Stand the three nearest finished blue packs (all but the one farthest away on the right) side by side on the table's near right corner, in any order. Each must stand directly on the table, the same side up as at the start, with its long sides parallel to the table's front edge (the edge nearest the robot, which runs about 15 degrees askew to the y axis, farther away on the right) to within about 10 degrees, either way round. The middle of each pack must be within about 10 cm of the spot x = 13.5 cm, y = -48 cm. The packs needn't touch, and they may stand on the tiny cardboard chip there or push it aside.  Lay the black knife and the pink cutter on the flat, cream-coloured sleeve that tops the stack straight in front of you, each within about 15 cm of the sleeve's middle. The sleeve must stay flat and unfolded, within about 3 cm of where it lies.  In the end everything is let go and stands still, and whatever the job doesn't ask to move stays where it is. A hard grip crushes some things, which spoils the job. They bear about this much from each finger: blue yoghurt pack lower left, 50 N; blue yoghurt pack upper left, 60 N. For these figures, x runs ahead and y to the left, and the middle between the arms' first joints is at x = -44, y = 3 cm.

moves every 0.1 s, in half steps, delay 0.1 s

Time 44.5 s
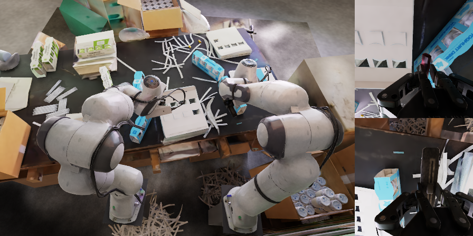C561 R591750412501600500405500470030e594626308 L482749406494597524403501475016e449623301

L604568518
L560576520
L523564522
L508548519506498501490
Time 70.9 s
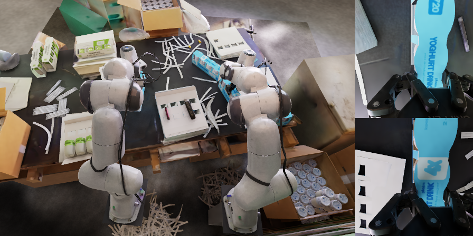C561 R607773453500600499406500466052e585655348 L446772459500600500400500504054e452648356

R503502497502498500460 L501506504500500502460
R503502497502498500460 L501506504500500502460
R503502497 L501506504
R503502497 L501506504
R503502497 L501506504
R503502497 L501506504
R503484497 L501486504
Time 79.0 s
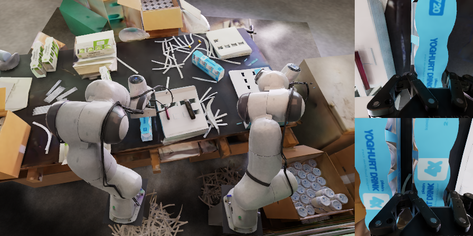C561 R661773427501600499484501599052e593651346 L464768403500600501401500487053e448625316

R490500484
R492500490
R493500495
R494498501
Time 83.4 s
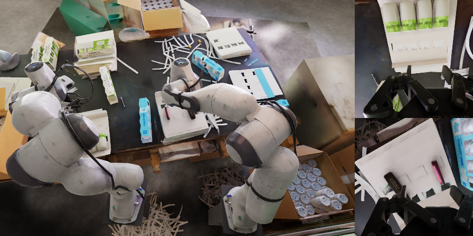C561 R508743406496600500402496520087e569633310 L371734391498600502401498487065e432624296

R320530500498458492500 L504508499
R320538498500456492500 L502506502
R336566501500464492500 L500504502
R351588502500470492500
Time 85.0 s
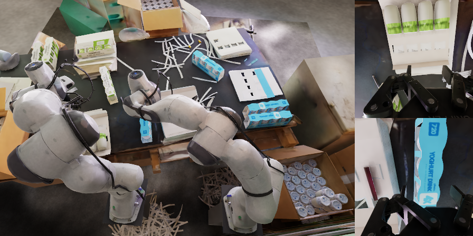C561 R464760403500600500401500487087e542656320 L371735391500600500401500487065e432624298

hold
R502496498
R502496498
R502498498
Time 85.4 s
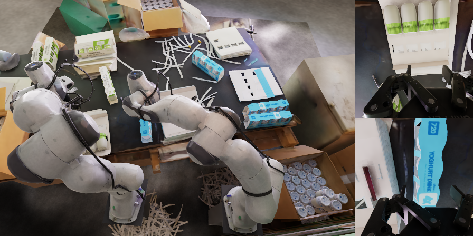C561 R464760403500600500401500487087e542656320 L371735391500600500401500487065e432624298

R502498498
R502498498
R502498498
R502498498
R502498498
R502498498
R502498498
R502498498
R502498498
R502498498 L502502498
R503498497 L502502498
R503498497 L502502498
R503500497
R503500497
R503502497
hold
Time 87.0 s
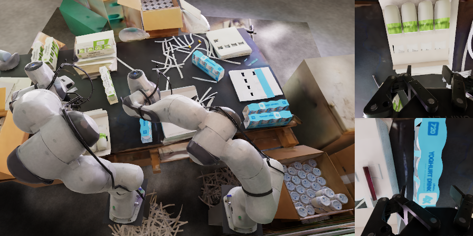C561 R464760403500600500401500487087e542656320 L371735390500600500401500487065e432624297

hold
hold
hold
hold
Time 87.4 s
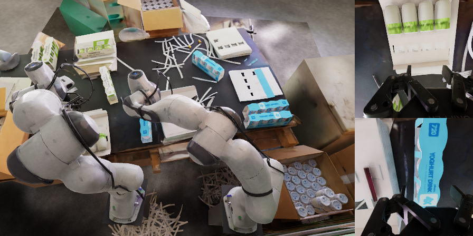C561 R464760403500600499401500487087e542656320 L371735390500600500401500487065e432624297

R494516501
R490534502
R488556503
R486576509
R488578513
R489572515
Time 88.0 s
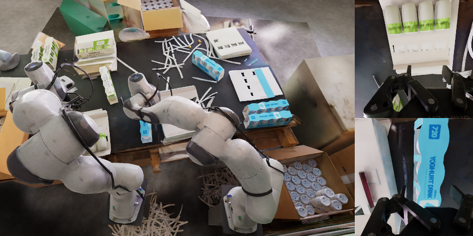C561 R464765401500600498401500487087e541657320 L371735390500600500401500487065e432624297

R491550514
R489528515
R489514515
R489508515
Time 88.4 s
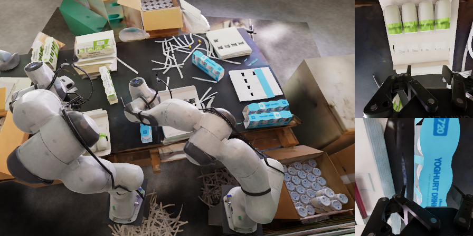C561 R464772402501600499401501487087e539660321 L371735390500600500401500487065e432624297

R489506515502500502460
R488506513502500502460
R488508513502500502460
R490508510502498500460
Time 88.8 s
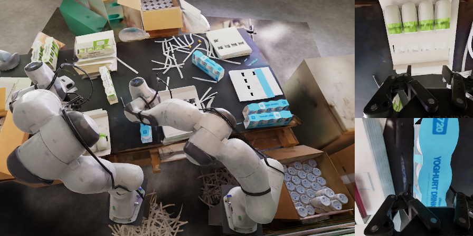C561 R463772402500600499401500488062e539660321 L371735390500600500401500487065e432624297

R500512510502498498460
R500512510502498498460
R500512510502498498460
R500512510502498498460
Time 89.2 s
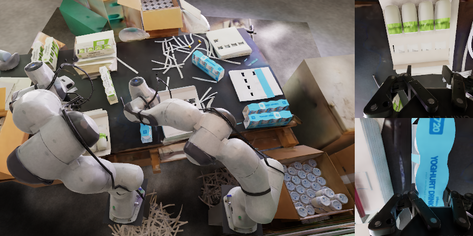C561 R463772402499600499401499488054e539661321 L371735390500600500401500487065e432624297

R500512510
R498512511
R498512511
R498512511
R498496511
R500478510
R500450510
R500424510
R500408508
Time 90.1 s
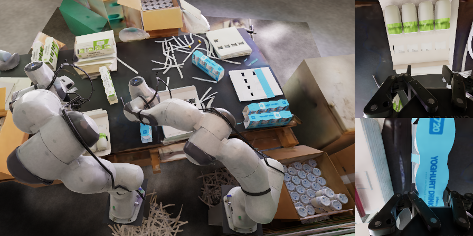C561 R462771402500600499401500488053e539661322 L371735390500600500401500487065e432624297

R500396508
R503410503
R508428500
R510444498
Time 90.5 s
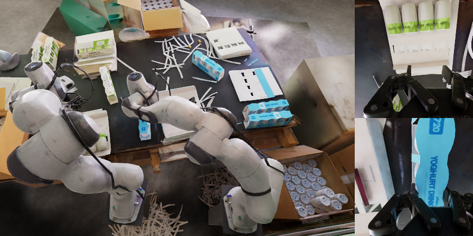C561 R461764403499600498401499487053e540660322 L371735390500600500401500487065e432624297

R512456499
R512458499
R512458499
R510460500
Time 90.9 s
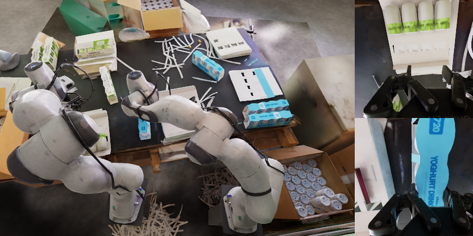C561 R461762403499600498401499487053e540659321 L371735390500600500401500487065e432624297

R508468498
R505482497
R503496495
R501508496
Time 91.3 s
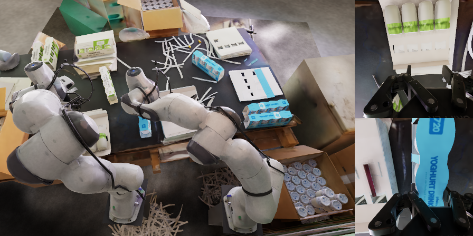C561 R462756404500600499401500486053e542656320 L371735390500600500401500487065e432624297

R501512496
R502510500
R499506504
R497502507
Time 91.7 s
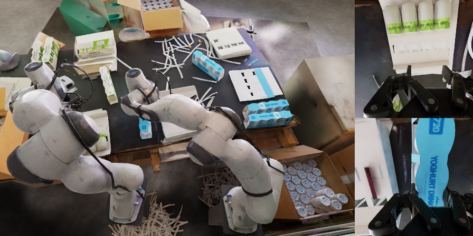C561 R463758402501600499401501487053e542656320 L371735390500600500401500487065e432624297

R495500507
R495500505
R497500503
hold
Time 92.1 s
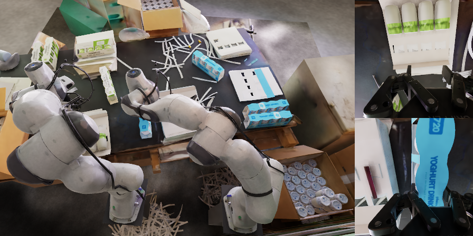C561 R463758403501600499401501487053e542656320 L371735390500600500401500487065e432624297

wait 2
R498476500
R498450500
R498404500
R502362498
R542344503498504500490
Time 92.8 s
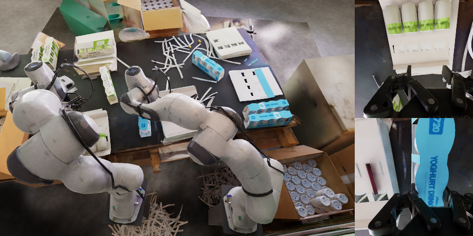C561 R462752404500600501401500487053e543654319 L371735390500600500401500487065e432624297

R578342510498508500490
R631388519498522500490
R666434521496534499490
R688476519494544499490
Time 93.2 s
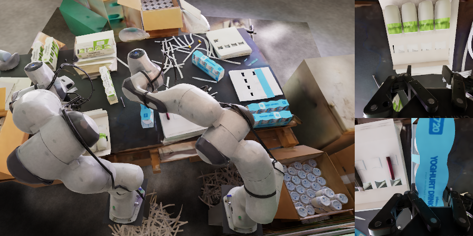C561 R472730409500600502400500494053e550646317 L371735390500600500401500487065e432624297

R694500515494548501490
R689506514497548503490
R683502514497548505490
R679496512497548505490
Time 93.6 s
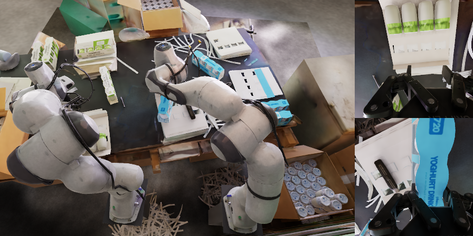C561 R502730415502600501402502519053e562637315 L371735390500600500401500487065e432624297

R675490515499550504490
R674488518501550504490
R672486520501550506490
R671488522501548506490
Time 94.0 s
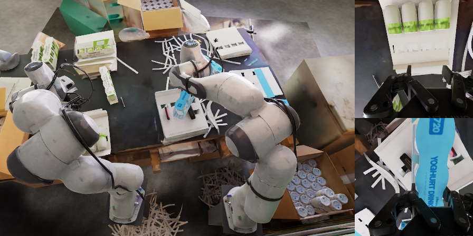C561 R530730420502600500411502545053e573632313 L371735390500600500401500487065e432624297

R669486523501548506490
R670486527501550504490
R666486530501550504490
R666486531503550503490
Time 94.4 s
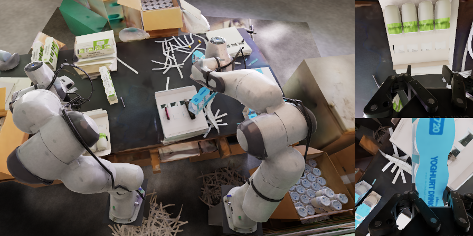C561 R558730425502600499426502567053e581630313 L371735390500600500401500487065e432624297

R665486534503550503490
R663486536503550503490
R662486539503550505490
R661488543503550505490
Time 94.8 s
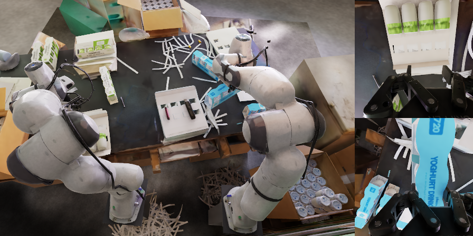C561 R587730429502600499446502584053e586629315 L371735390500600500401500487065e432624297

R660490551503552505490
R662492559503550503490
R661492565500550502490
R661498565498538500490
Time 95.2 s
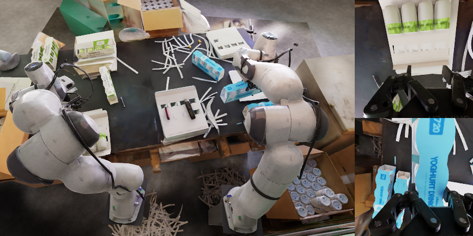C561 R614729433500600501470500595053e590631319 L371735390500600500401500487065e432624297

R664502567498526500490
R658528568498512500490
R654554567
R621600560
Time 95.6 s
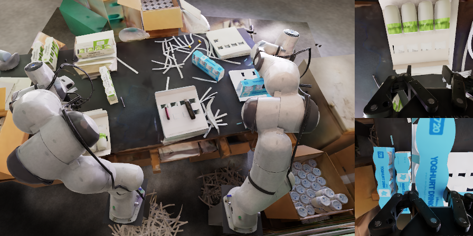C561 R641731438501600500485500599053e591638331 L371735390500600500401500487065e432624297

R591638552499494504490
R549658538501494504490
R521660530503494503490
R502630520503494503490
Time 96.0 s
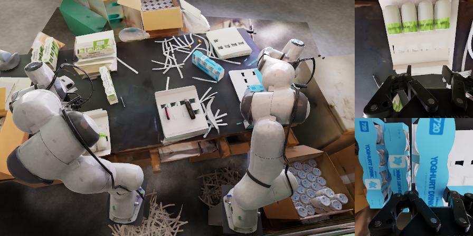C561 R656750442501600498486502599053e595649344 L371735390500600500401500487065e432624297

R496598509505496503490
R497558503505496505490
R500532500506496507490
R500510502506498509490
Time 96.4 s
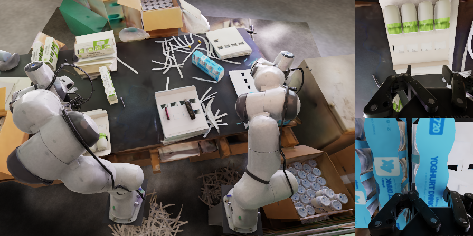C561 R656768442503600497485504599053e594656350 L371735390500600500401500487065e432624297

R501500504508498509490
R499498506508498509490
R497498507506498507490
R497498505506498507490
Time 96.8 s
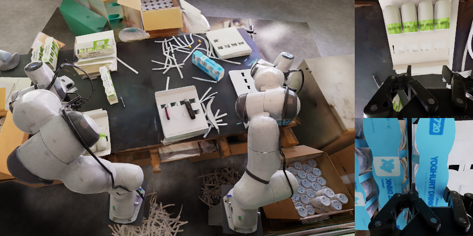C561 R656768442503600497485503599053e594657351 L371735390500600500401500487065e432624297

R497498505506498507490
R499498504506498507490
R498498502503498505490
hold
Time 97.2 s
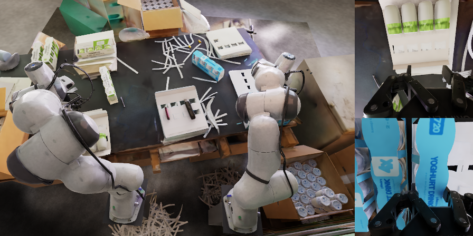C561 R656769443501600499484501599053e594657351 L371735390500600500401500487065e432624297

R496496501
R494494501
R494494501
R498496498
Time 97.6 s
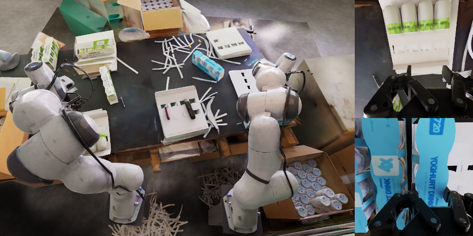C561 R656768443500600500484500599053e595656351 L371735390500600500401500487065e432624297

hold
R501502496
R501502496
R501502496
hold
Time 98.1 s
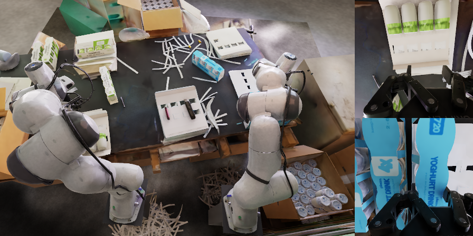C561 R656768443500600500484500599053e595656350 L371735390500600500401500487065e432624297

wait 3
R500510498
R500520498
R500528498
R502534500
R503528503
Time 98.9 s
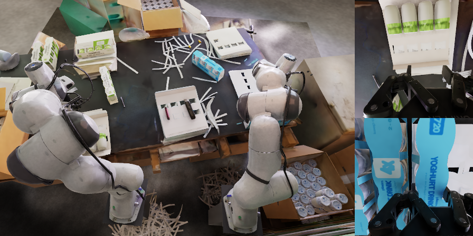C561 R655770442499600499484501599053e595656350 L371735390500600500401500487065e432624297

R508522507
R508516510501500496514
R508514510501500496510
R508514510501500496510
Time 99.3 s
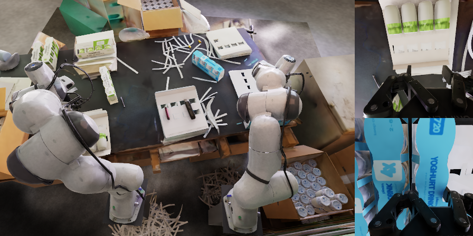C561 R655771441498600499484501599056e595656351 L371735390500600500401500487065e432624297

R508514509
R504492501
R504464501
R504418501
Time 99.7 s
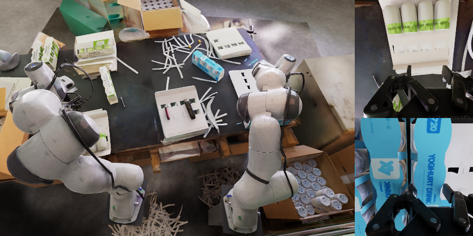C561 R656770442499600500484499599063e595656350 L371735390500600500401500487065e432624297

R501376496
R509352465
R518346433
R529376398494502501500
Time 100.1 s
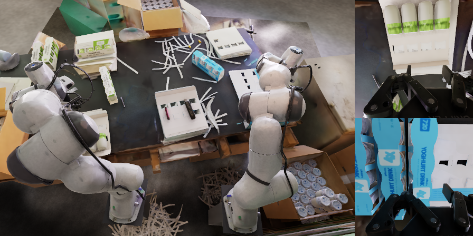C561 R659754444500600503483498598063e595651346 L371735390500600500401500487065e432624297

R534410374494502501500
R526450376492502502500
R515476388492500502500
R498494423492498502500
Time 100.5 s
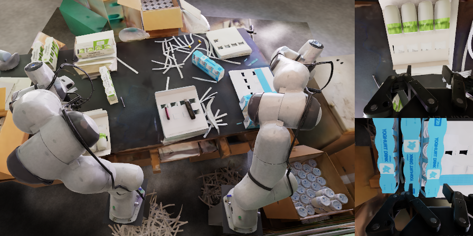C561 R667737431500600503485497599063e598641336 L371735390500600500401500487065e432624297

R487504452492498500500
R485510470493496497500
R487512478493496495500
R489510480493496495500
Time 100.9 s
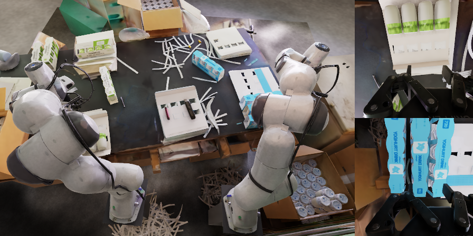C561 R667736426498600503485497599063e599637331 L371735390500600500401500487065e432624297

R493508479493498495500
R494504483
R496500489
R496498493
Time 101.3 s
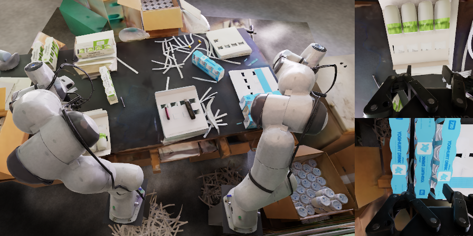C561 R667738424500600500482500598063e598637331 L371735390500600500401500487065e432624297

R497496497
hold
hold
hold
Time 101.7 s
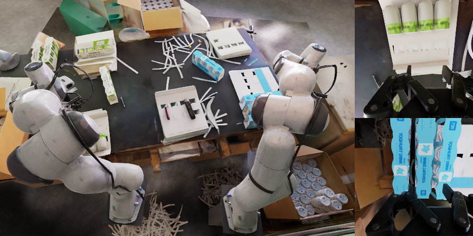C561 R666737423500600500484500599063e598637330 L371735390500600500401500487065e432624297

hold
hold
hold
hold
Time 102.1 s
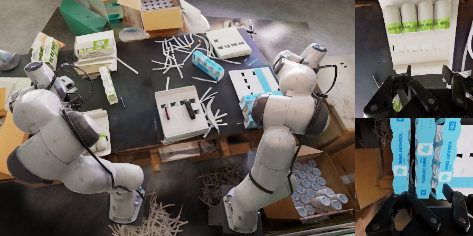C561 R666737423500600500484500599063e598636330 L371735390500600500401500487065e432624297

hold
hold
hold
hold
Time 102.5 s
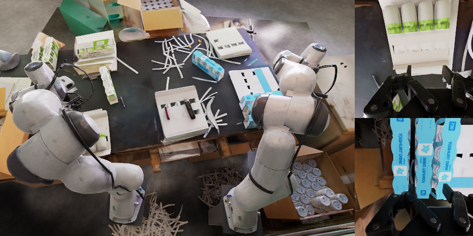C561 R666737423500600500484500599063e598636330 L371735390500600500401500487065e432624297

hold
hold
hold
hold
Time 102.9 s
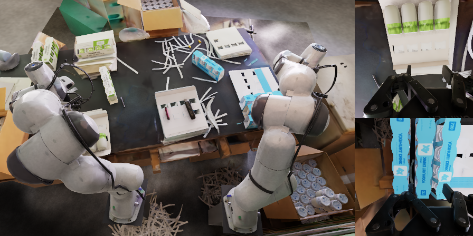C561 R666737423500600500484500599063e598636330 L371735390500600500401500487065e432624297

done
